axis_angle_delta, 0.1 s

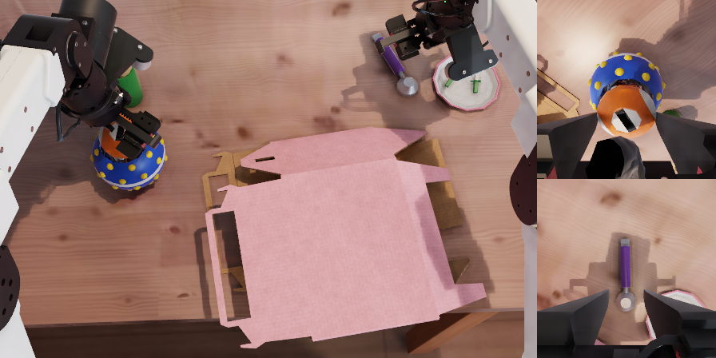R 544 -209 96, 32 12 -94, 37 -93 0, 39. L 398 210 116, 11 -10 -99, 62 79 -1, 64. Camera -2 29 885, 39 -2 -92, -4 -100 0

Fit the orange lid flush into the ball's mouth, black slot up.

right position: 0.0 0.0 0.0; gripper: 4.0
left position: -0.4 0.1 -0.7; rotation: 0.01 1.00 0.00 1.4; gripper: 5.3
